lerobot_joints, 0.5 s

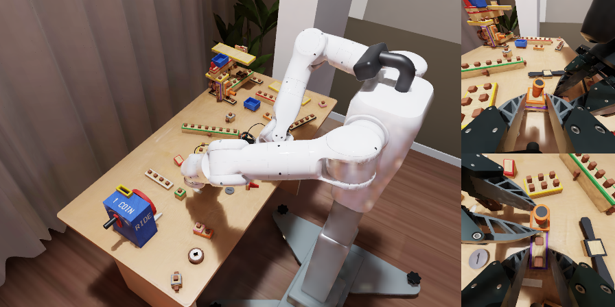R joints 3 -85 -47 -100 153 -23 -48, 410 19 26, 51 6 -86, 8 -100 -1, 31. L joints 8 -59 46 -66 -80 -26 -38, 457 34 50, 6 -85 -52, -100 -8 0, 31. Camera -79 816 1036, 39 -58 -71, -83 -56 0
{"right_j1.pos": 3.3, "right_j2.pos": -85.1, "right_j3.pos": -46.9, "right_j4.pos": -100.0, "right_j5.pos": 152.5, "right_j6.pos": -23.2, "right_j7.pos": -48.0, "right_grip.pos": 38, "left_j1.pos": 8.3, "left_j2.pos": -59.1, "left_j3.pos": 46.4, "left_j4.pos": -65.7, "left_j5.pos": -79.7, "left_j6.pos": -26.2, "left_j7.pos": -37.8, "left_grip.pos": 39}

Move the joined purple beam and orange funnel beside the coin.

{"right_j1.pos": 2.9, "right_j2.pos": -85.0, "right_j3.pos": -47.3, "right_j4.pos": -99.8, "right_j5.pos": 152.9, "right_j6.pos": -22.7, "right_j7.pos": -48.0, "right_grip.pos": 55, "left_j1.pos": 8.6, "left_j2.pos": -59.3, "left_j3.pos": 45.9, "left_j4.pos": -65.4, "left_j5.pos": -80.1, "left_j6.pos": -27.3, "left_j7.pos": -38.1, "left_grip.pos": 0}
